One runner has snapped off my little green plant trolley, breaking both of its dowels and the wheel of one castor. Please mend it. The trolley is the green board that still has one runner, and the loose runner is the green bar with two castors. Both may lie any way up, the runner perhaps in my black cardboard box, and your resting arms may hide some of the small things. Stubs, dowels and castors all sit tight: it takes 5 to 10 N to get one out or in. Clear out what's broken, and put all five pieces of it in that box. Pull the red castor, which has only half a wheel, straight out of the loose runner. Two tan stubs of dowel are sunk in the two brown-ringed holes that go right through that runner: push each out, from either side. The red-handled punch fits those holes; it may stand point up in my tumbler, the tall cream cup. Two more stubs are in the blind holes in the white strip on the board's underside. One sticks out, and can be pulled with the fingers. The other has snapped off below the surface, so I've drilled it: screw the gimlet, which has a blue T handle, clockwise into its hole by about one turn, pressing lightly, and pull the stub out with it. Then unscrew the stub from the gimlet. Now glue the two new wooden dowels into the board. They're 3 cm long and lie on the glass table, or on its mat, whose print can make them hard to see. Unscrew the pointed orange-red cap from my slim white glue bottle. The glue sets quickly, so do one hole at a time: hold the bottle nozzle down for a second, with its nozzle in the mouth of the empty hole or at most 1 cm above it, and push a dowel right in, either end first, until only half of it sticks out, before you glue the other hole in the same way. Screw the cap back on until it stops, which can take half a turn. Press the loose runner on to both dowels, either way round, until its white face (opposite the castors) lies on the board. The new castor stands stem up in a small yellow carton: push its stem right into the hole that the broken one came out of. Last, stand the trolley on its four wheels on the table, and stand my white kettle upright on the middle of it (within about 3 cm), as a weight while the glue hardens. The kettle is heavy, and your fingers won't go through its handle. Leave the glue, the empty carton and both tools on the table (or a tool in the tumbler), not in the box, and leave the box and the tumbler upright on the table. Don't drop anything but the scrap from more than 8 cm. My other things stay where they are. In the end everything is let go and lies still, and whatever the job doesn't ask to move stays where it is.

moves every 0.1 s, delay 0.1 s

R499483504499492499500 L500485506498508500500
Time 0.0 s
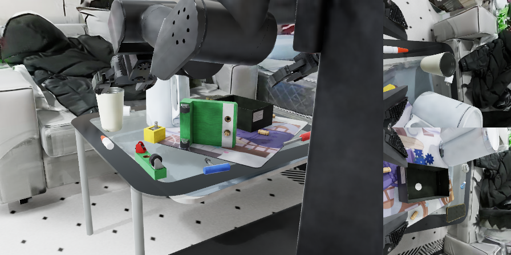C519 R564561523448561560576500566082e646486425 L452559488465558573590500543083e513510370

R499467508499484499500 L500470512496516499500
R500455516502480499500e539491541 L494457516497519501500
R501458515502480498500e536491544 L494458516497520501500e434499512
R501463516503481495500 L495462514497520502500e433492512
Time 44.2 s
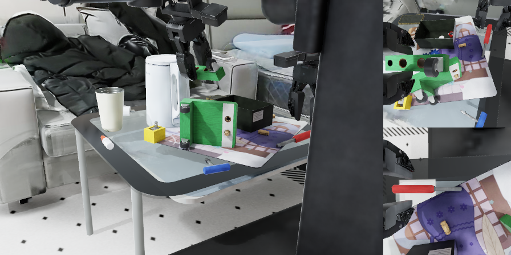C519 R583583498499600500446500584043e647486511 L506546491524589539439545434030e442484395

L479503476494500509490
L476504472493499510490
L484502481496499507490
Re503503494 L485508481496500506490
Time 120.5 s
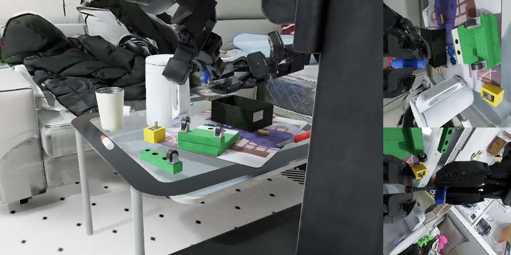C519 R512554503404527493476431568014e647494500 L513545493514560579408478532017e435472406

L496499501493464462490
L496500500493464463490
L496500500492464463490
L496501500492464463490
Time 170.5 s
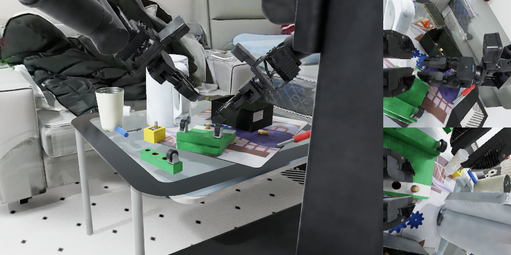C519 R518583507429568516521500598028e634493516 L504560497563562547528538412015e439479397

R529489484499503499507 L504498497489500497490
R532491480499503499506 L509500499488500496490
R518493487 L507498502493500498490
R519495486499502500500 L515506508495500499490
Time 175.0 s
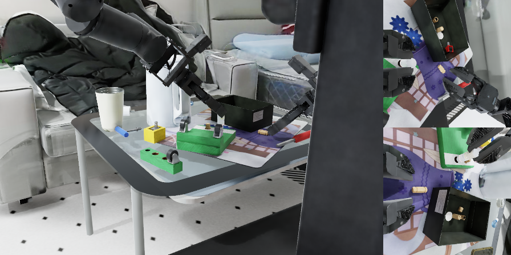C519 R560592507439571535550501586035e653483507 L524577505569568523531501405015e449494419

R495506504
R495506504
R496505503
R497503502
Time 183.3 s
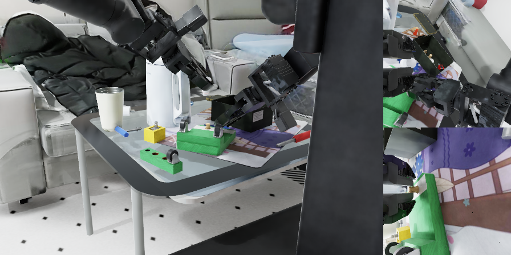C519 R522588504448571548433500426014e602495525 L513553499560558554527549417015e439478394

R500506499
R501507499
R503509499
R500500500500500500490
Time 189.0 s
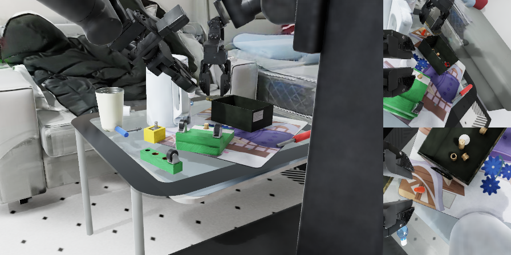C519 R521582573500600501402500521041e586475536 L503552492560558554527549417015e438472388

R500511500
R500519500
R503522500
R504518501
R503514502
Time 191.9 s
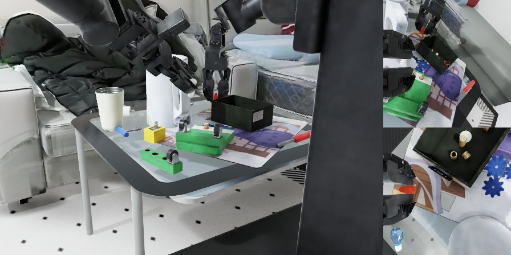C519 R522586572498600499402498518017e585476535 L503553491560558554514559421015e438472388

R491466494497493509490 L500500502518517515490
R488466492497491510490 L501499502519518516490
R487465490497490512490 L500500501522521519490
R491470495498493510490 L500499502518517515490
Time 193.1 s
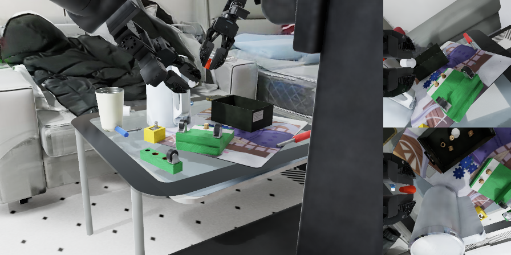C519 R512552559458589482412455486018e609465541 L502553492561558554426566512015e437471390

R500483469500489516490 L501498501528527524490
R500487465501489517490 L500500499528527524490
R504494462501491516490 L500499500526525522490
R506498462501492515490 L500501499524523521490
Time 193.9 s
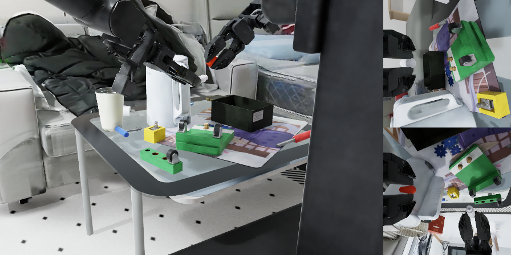C519 R515547534431566470443425466018e628466535 L503553493563555554436497577015e437472389

R506504468502495511490 L501508512507505498490
R506503468502495511490 L502507512507505497490
R506504471501496509490e515509488 L501508511506504497490
R504503480501498506490e510508491 L501506507505503498490
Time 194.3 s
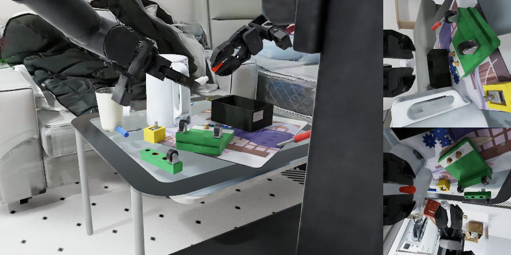C519 R517549522424556466458419460018e635468531 L503555498569547555442491581015e439478394

R499502487501499505490 L502506509506504498490
R497502490501499505490 L502507512508505498490
R497503490501499504490 L502507513508504498490
R498502492 L500504508504502498490
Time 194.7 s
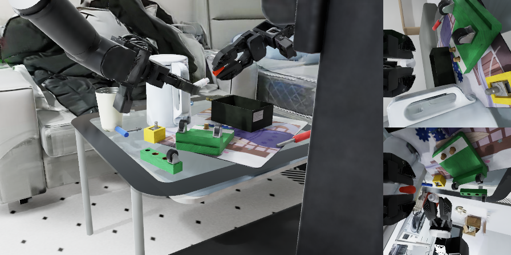C519 R518550517421551466465416458018e638471529 L503558501574540555447485583015e441484398

R497501493500499502490 L500503507503502498490
R497501494 L500502508505502499490
R498502493500499502490 L501503509505502499490e510514507
R498502494 L501504508505502498490
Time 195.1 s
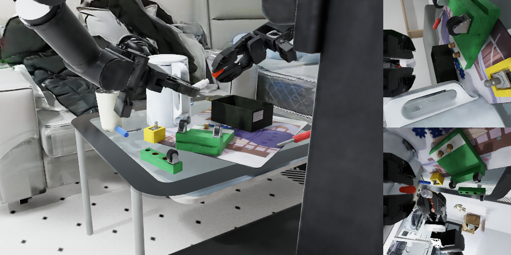C519 R517551514420549465467416458018e638472528 L503559504576535554449481584015e444488402

R497502493501499502490 L501503509505501498490
R497501494 L501503507504501499490
R498501496 L500501505
R499500498 L500500503
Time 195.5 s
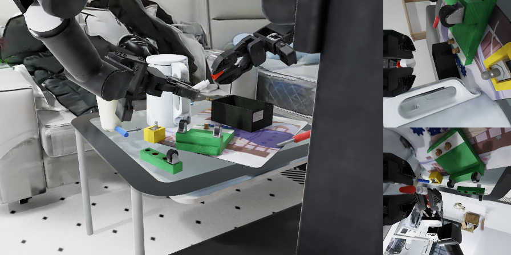C519 R517552512420547464469415457018e638473528 L504560506578531554451477584015e447492405

L500499502
L501499502
L501499502
L501499502
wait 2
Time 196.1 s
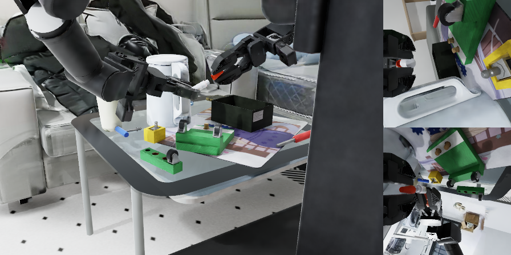C519 R517552511419547464470415456018e637473528 L504560506578530554451477584015e447493405

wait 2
R498502500499500501490
R496503499499499502490
R495505499499499502490
R495505499498499502490
R496505499
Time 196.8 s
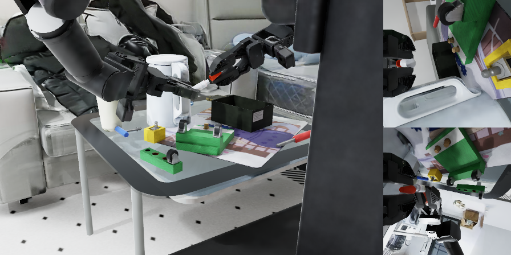C519 R515552511419544462473414457018e636475528 L504560506578530554451477584015e447493405

R497505499
R497504499
R497503499
R497503500
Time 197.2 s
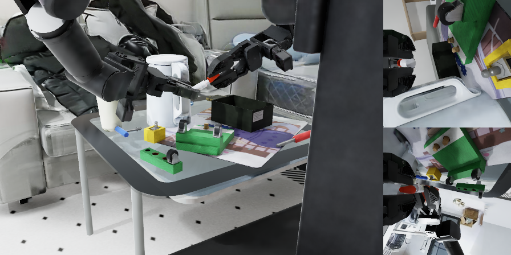C519 R514553510418543462474413458018e634476528 L504560506578530554451476584015e447493405

R496503498
R495502498
R494502497
R494502497
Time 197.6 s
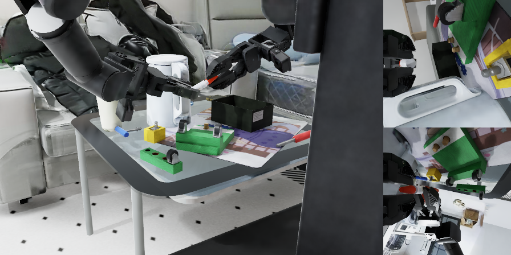C519 R512555510419544462473413458018e633477528 L504560507578530554451476584015e447493405

R494502497
R496501498
R500500500
R500500500
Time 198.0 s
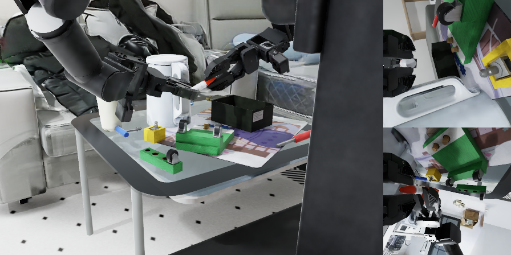C519 R511556509419544462473413458018e632478529 L503561507578531555451477584015e447493405

hold
hold
R499500500492505496490
R499500500484509492490
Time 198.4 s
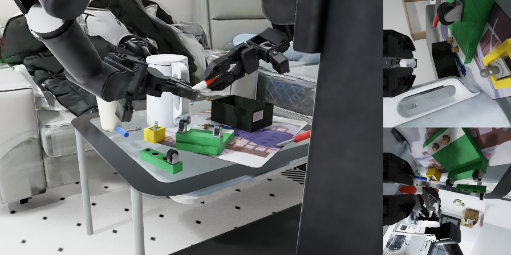C519 R511555509418544462470412463018e632478528 L503561507578531555451477584015e447493405

R499501499481510492490
R499501500481510492490
R499501500481510491490
R499502500481509491490
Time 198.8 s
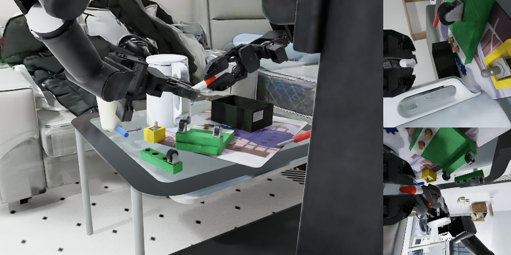C519 R511555509418544462456411491018e632479528 L504560506578530555451476584015e447493405

R498502500481509492490
R498502500482510492490
R499502500482510491490
R499501500481510491490
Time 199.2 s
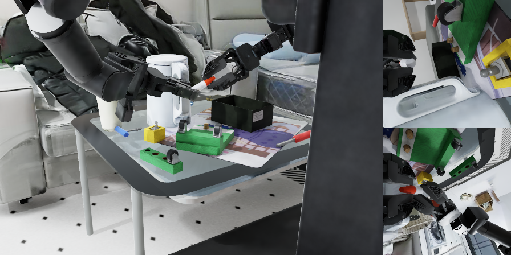C519 R511556509419544462446419522018e631480528 L503561507578531555451477584015e447493405

R500501500481510492490e504507494
R500502500481510492490e504507493
R499501499481511491490
R499502499481510491490
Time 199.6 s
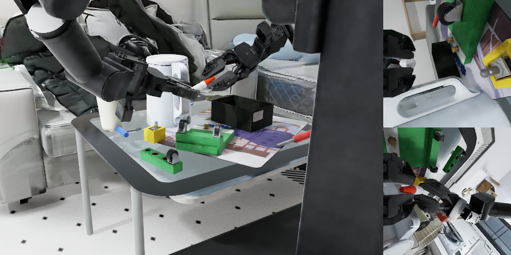C519 R510556509419544462442437552018e632482526 L503561506578531555451477584015e447493405

R500500499481510492490
R500500499481510492490 L501498500
R500500499481510491490
R501500499481510491490
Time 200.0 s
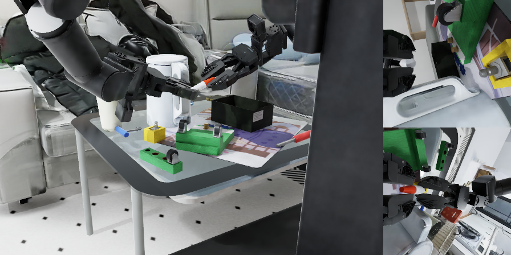C519 R510556509418543462445463575018e634482525 L503561506578531555451477584015e447493405

R501500499481510491490
R501500499481510491490
R500500500500500500490
R500500500500500500490
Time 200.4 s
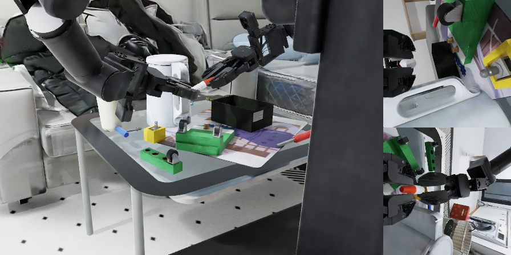C519 R510556509418544462453487587018e635482525 L503561506578531554451477584015e447493405

R500500500494503498490
R500501499498501499490
R500501500490505495490
R500500500480511491490
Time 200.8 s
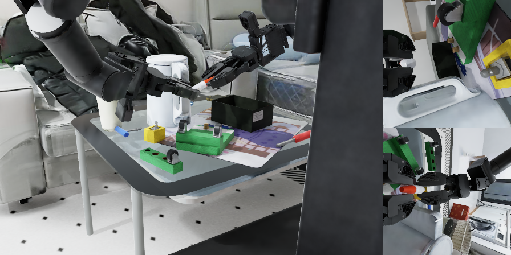C519 R510556509418543462455492589018e635482525 L503561506578531555451477584015e447493405

R501500500477512490490
R501499499477512490490
R501499499487507494490
R501499499497501499490
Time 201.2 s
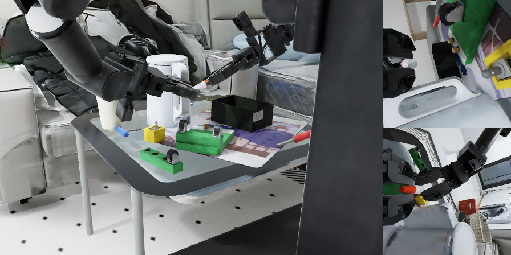C519 R511556510418544463472526592018e635481525 L504560506578530554451476584017e447493405

hold
hold
R500500500
hold
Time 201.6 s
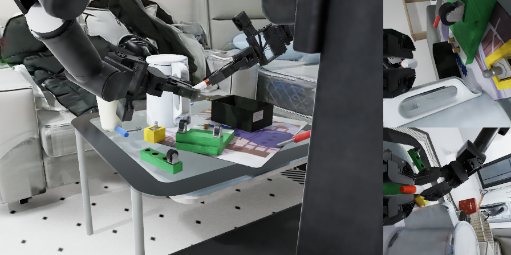C519 R511556510418543462472526592018e635481525 L504560506578530554451476584017e447493405

hold
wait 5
L499501500500500500520
L499501500500500500520
L499501500500500500517
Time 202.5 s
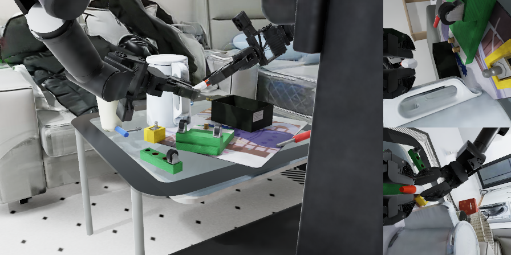C519 R511556509418543462471527592018e635481525 L503560507578530555451476584029e447493405

L501500499500500500508
hold
hold
hold
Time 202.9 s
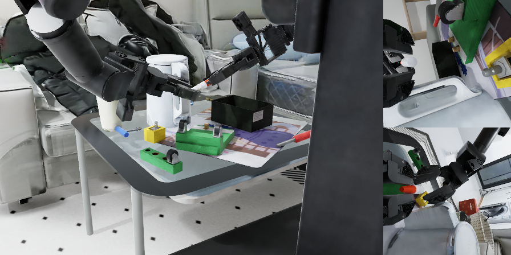C519 R511556509418543462471527592018e635481525 L504560507578530555451476584036e447493405

hold
R502493511503501494490 L488497490498500500500
R504486522505501489490 L476493482496499500500
R502479525505500490490 L473493482496498500500
R503479527506500488490 L484497486491497500520
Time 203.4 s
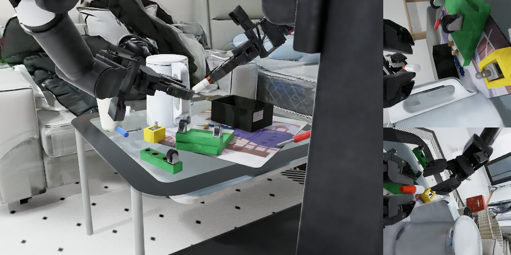C519 R512553514423553464475526593018e635477527 L498559502578532554450479584036e445489402

R505480529506500486490 L493502488485496500520
R501481524505500491490 L498501491489497500515
R502485526506501490490 L498502490488496500506
R505488528506501485490 L497506488484494500500
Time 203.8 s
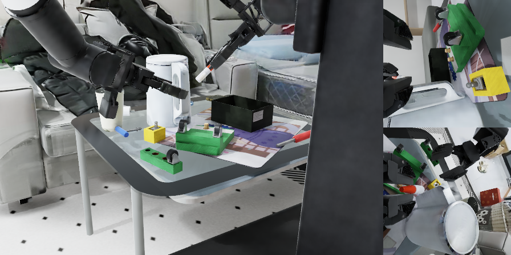C519 R514547524434568469480524595018e632470532 L494560497575541552445494583054e441483396

R503488537508501483490 L496505487482493500500
R503493539508501483490 L497505487482492500500
R505503538508501483490 L497505487483491501500
R506510537508502483490 L497505487483491501500
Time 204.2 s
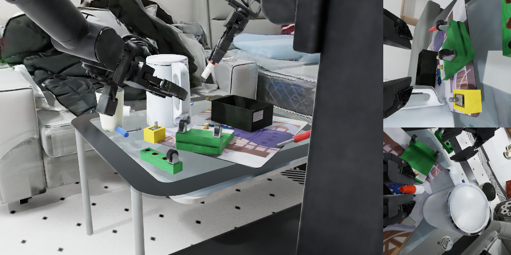C519 R516545537452585477486518597018e621466538 L493563492569554548436515575055e439477393

R505509522504501490490e477502505 L499502492490495501500
R503510516503501493490e484504502 L498502493491495501500
R504515515502501492490 L496505490486491501500
R503517516503501491490 L496505488484489502500
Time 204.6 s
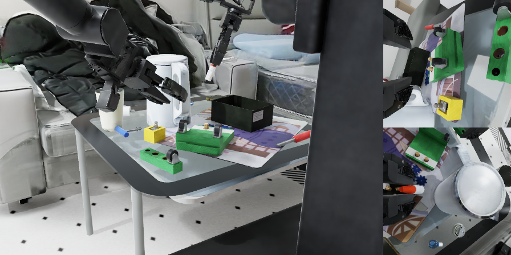C519 R518550546465592484489513599018e611466540 L492565487564563544428527564055e437474391

R505517519504502491490 L496503489485489502500
R505519518504501491490 L496504488485489502500
R505521518503501491490 L496504489485488502500
R506523518503501490490 L497504489486487502500
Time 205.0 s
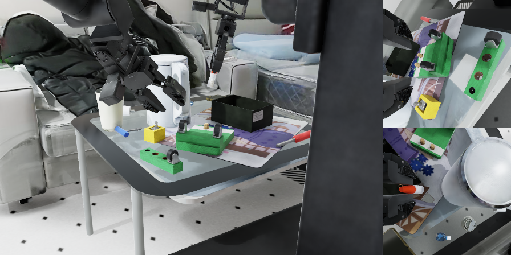C519 R519557553477597490492508599018e601466541 L489568482555575538418538543055e437472391

R506523518504501490490 L497504489486487503500
R506523517504502491490 L498505488486487503500
R506523517503502491490 L499504490487487503500
R507523517503501491490 L499505489488487503500
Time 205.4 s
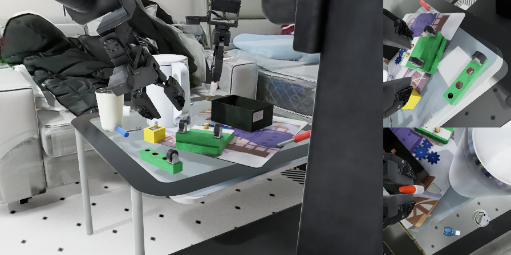C519 R520566560489599495494504600018e591467540 L487571476544584531410541517055e436472392

R506522517503501492490 L498505488488486503500
R505518512502501495490 L498506487488485503500
R504515507501501497490 L498506487488485504500
R504514503 L498507487489485504500e505510498
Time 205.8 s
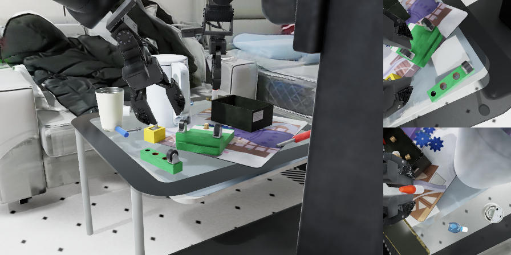C519 R521573565497600499494501600018e582469538 L485573471533591524407536490055e437473393

R503514501500501498490 L499507487489485504500e505510497
R503514502 L500507487489484505500
R502514502501500498490 L499506488490484505500
R503512502 L501507486491484505500
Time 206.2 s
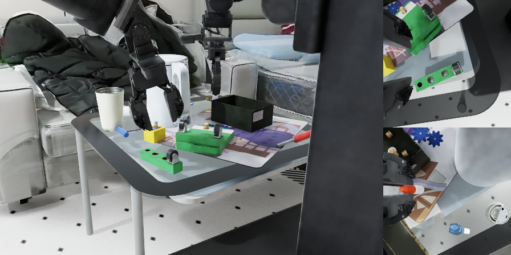C519 R521579566499600500495500600018e579472536 L483576465519597514411523461055e438476392

R502508500 L500507485491484506500
R502506500 L502506486492486505500
R502505500 L503505489494488504500
R501505500 L503505491496490504500
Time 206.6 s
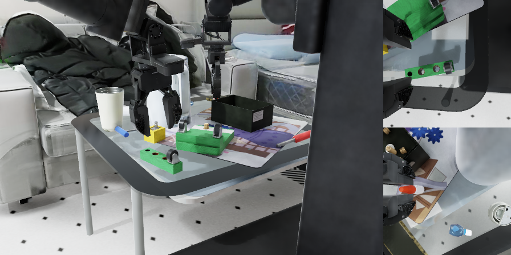C519 R521581566500600500495500600018e578473535 L481578461509599507419512442055e440478390

R502503501 L504503494498495502500
R502503500 L503502494498496501500
R502503500 L500503494497493503500
R502504500 L501504492496492504500
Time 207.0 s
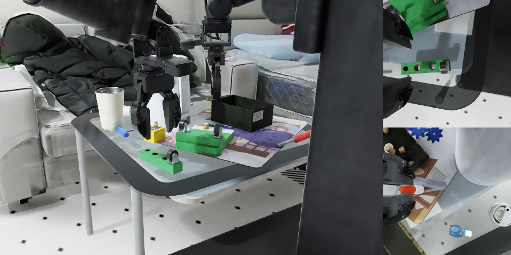C519 R521582566500600501495499600018e577474534 L481580458504600504425506434055e441480389

R501504500 L503503493496492503500
R501503499 L503502495498495502500
R502502500 L504501498
R502501500 L504500499
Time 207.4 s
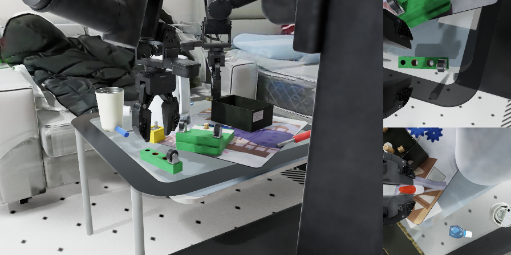C519 R521583566500600500495500600018e577474534 L480581456500600500432500427055e442481389

L503500500
R502501500 L502500500
L502500500
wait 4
R501501500499500500520 L500513500500501499500
R501501500499500500520 L499526500500502500500
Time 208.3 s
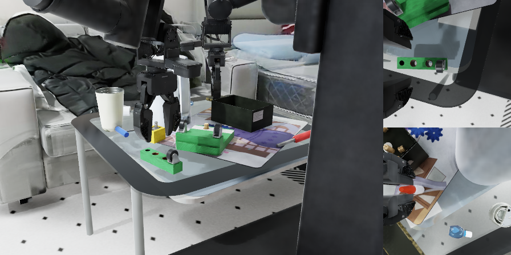C519 R521583566500600500495500600018e577474534 L481581456500600500431500427055e442482389

R501500500500500500518 L498530498
R498498500500500501508 L500526498500501500500
R497498500 L500520499
R497499501 L500515499
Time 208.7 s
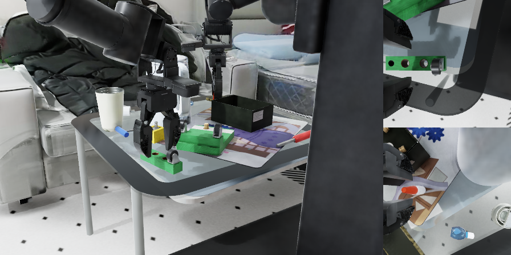C519 R522584566500600500495500600036e577474534 L481592456500600500430500429055e444486391

R498488501 L500508500
R499479500 L500503499
R498477501
R498487501
